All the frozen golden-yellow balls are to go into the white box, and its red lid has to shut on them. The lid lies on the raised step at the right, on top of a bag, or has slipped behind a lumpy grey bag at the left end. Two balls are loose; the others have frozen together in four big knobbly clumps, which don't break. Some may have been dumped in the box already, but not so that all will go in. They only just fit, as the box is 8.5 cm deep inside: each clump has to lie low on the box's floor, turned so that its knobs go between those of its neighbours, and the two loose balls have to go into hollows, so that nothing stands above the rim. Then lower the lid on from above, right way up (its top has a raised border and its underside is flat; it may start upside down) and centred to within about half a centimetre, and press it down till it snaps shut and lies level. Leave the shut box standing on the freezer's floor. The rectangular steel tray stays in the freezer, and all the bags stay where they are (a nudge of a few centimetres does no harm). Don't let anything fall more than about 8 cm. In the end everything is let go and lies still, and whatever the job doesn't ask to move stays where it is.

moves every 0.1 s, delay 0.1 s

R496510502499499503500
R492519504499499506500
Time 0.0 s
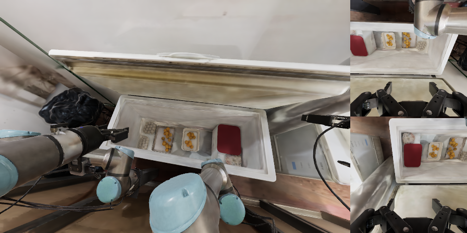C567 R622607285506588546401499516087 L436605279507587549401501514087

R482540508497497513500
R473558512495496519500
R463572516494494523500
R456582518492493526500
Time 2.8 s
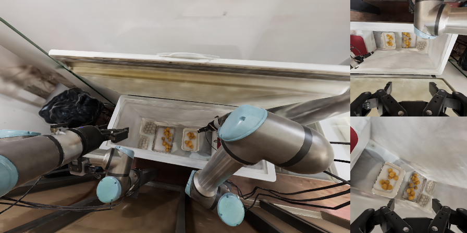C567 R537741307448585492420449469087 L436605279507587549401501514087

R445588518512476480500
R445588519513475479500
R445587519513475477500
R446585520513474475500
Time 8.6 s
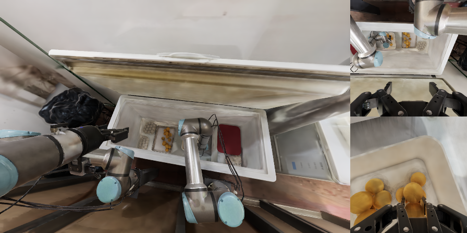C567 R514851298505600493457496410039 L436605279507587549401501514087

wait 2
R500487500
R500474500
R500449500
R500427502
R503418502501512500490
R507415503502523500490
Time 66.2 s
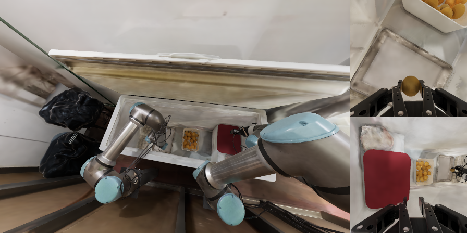C567 R602735303469593518407466512031 L441830314505599489530487406043

L600485481494518490490
L604493481494519490490
L607499481494519489490
L607503481494520489490
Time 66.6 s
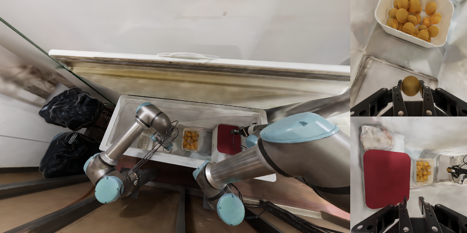C567 R602735303469593518407466512031 L464825310511598482515481403043

L607508481494520488490
L606512480494519488490
L603515480495519488490
L600517481495518489490
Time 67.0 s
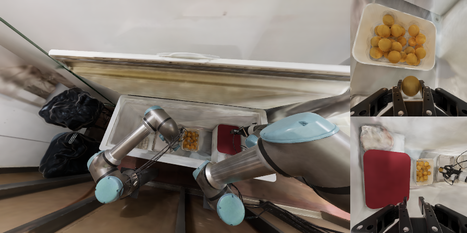C567 R602735303469593518407466512031 L490827306517595475497475403043

L589517482496516490490
L579517484497514491490
L563514487498511492490
L549511490498509494490
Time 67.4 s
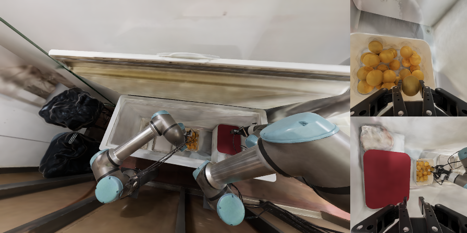C567 R602735303469593518407466512031 L512831301521593470482473405043

L532507493499506496490
L519504496499504497490
L510502498
L505501499
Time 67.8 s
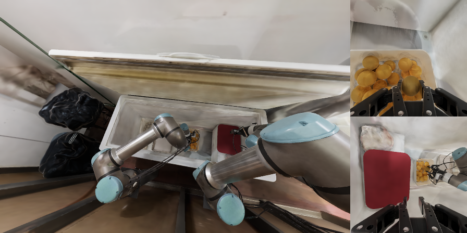C567 R602735303469593518407466512031 L522833300523592467475473407043

L502500500
hold
hold
hold
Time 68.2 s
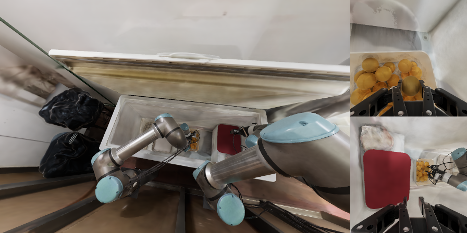C567 R602735303469593518407466512031 L522833299524591467474473407043

hold
L502508501
L504517502
L504525502
L503530501
L502532501
L501532500
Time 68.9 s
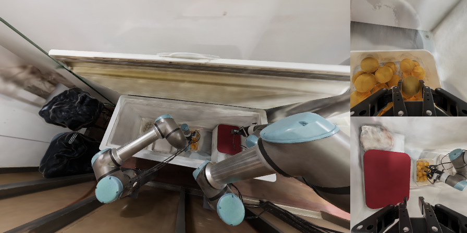C567 R602735303469593518407466512031 L523838300524591467474473407043

L501529500
L500526500
L500518500
L500512499
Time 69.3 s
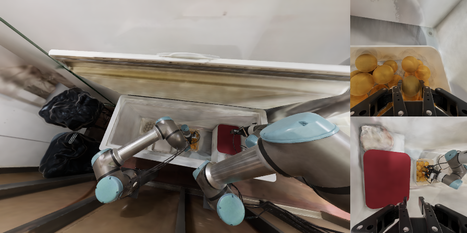C567 R602735303469593518407466512031 L524845300524591467474473407043

L500506499
L500503499
hold
hold
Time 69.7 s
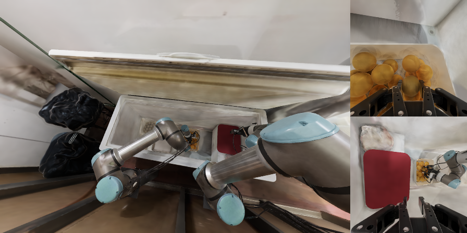C567 R602735303469593518407466512031 L524847300524591467474473407043

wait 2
L500500501500499500514
L500500501500500500511
L500499501500500500511
L499498501500500500511
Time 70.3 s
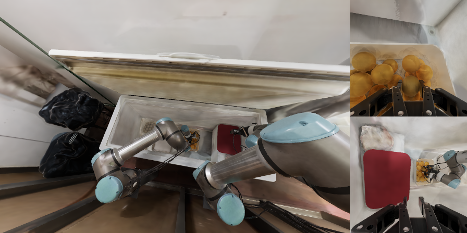C567 R602735303469593518407466512031 L524848300524591467474473407043

L497488505500500501510
L494478508
L491463514
L489451519
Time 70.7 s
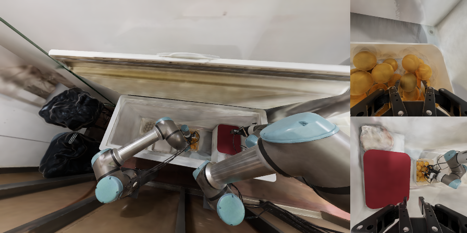C567 R602735303469593518407466512031 L523846300523591467474473407053

L486451490487497500500
L485454461474494499500
L488452434460489500500
L492448419450484501500
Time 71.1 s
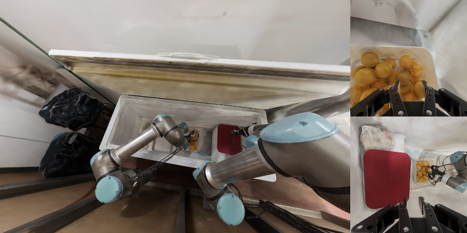C567 R602735303469593518407466512031 L520835299524588459476464410053

L500439419444479504500
L508430423441476507500
L519422437440474509500
L528415450439473510500
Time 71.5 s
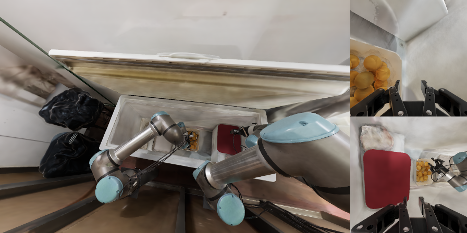C567 R602735303469593518407466512031 L518822279531563429490428432053

L541412470439471509495
L551410487440469509495
L557419505442468514494
L559429518444469520490
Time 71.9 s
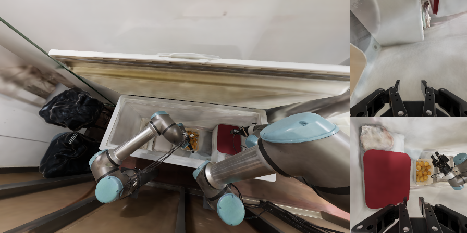C567 R602735303469593518407466512031 L527802268546525415508403476052

L554445525447473528500
L548458527448477534500
L541469527448482539500
L536476526448486541500
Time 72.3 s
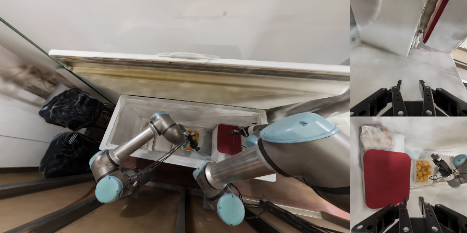C567 R602735303469593518407466512031 L539787273563499423529408525044

L533481525448489542500
L531485524447491542500
L529487524447493542500
L528489523446494541500
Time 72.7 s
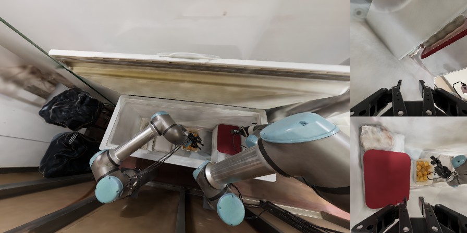C567 R602735303469593518407466512031 L547783278573491432552442564044

L527491524445495540500
L527492524444495539500
L527494524443495538500
L527496525443496538500
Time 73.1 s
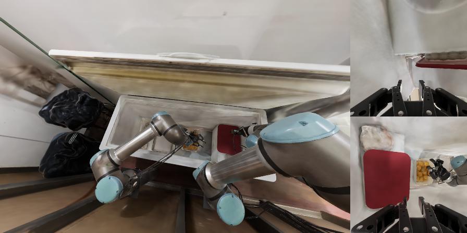C567 R602735303469593518407466512031 L553781284580488441559496581044

L527497525442495537500
L527499526442495536500
L528500528441494534500
L529501529441493533500
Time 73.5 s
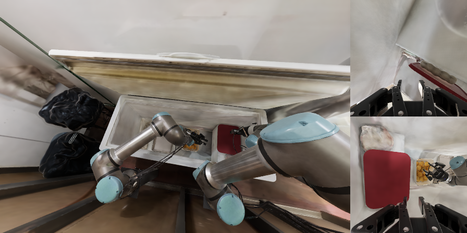C567 R602735303469593518407466512031 L559781290586488451548552571044

L530503531442492532500
L530506532443491530500
L530508533448489527500
L529509533454488524500
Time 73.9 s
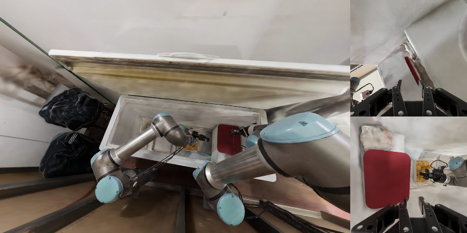C567 R602735303469593518407466512031 L566782297592491462525589538044

L526510530464488520500
L524510528472488517500
L518507521482491512500
L512504514489494507500
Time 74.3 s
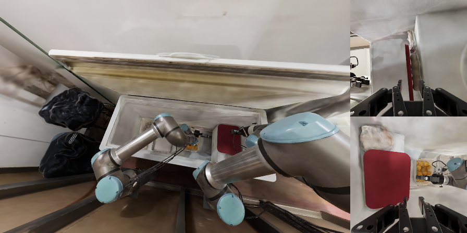C567 R602735303469593518407466512031 L572785304596497473505600507044

L508501508494496504500
L505499505497498502500
L503498503
L503497502
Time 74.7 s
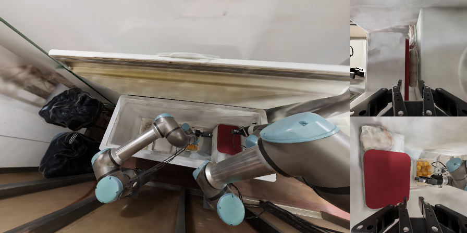C567 R602735303469593518407466512031 L574787306597500477500600500044

L502497501
L501497501
L501498500
hold
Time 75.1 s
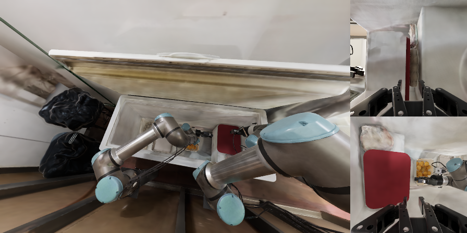C567 R602735303469593518407466512031 L575786307598500478499600500044

hold
hold
L499501499
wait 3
L510500497
L520498495
L528498493
L532498493
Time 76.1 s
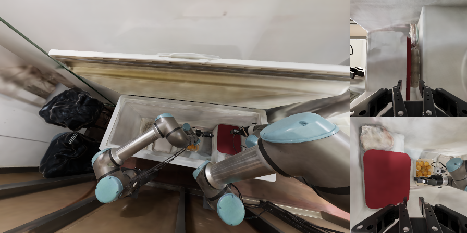C567 R602735303469593518407466512031 L577785306597500478500600500044

L531500492
L529501493
L526501494
L524502494
